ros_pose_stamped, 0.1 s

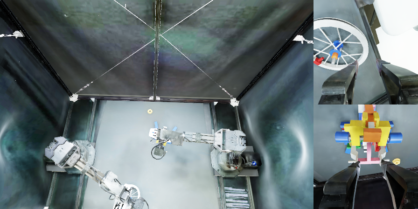R 123 -57 163, 26 -5 -97, 22 97 1, 32. L -258 158 101, -30 2 -95, -90 31 29, 30. Camera -202 5 1269, 43 -2 -90, 2 -100 3
right_pose: {position: {x: 0.1228, y: -0.0568, z: 0.1628}, orientation: {x: 0.112, y: 0.985, z: -0.008, w: 0.131}}
right_gripper: {position: 0.0321}
left_pose: {position: {x: -0.2577, y: 0.1575, z: 0.1008}, orientation: {x: 0.578, y: -0.801, z: -0.097, w: 0.119}}
left_gripper: {position: 0.0298}

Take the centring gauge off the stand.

right_pose: {position: {x: 0.1253, y: -0.0576, z: 0.1538}, orientation: {x: 0.114, y: 0.985, z: -0.016, w: 0.131}}
right_gripper: {position: 0.0331}
left_pose: {position: {x: -0.2607, y: 0.1546, z: 0.1000}, orientation: {x: 0.578, y: -0.802, z: -0.101, w: 0.117}}
left_gripper: {position: 0.0301}
